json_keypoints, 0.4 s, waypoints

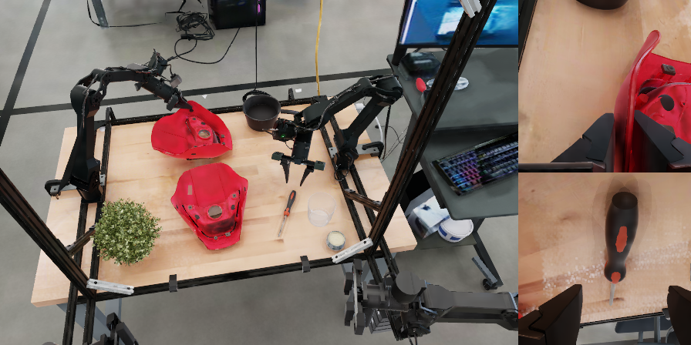R -96 -243 78, -55 26 -79, -44 -90 1, 43. L 297 91 120, -20 -77 -60, -94 -3 35, 6. Camera -888 5 1172, 61 -10 -79, -16 -99 0
{"right": {"points": [-30.0, -274.7, 173.4, -82.4, -215.0, 78.1, -110.1, -271.6, 78.7]}, "left": {"points": [321.4, 183.5, 191.9, 284.7, 90.4, 124.3, 309.4, 91.1, 115.1]}}

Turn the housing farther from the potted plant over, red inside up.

{"right": {"points": [-30.0, -274.5, 173.5, -82.2, -214.5, 78.1, -110.3, -272.2, 78.8]}, "left": {"points": [321.7, 189.1, 198.1, 276.2, 95.7, 133.7, 319.8, 97.1, 117.8]}}
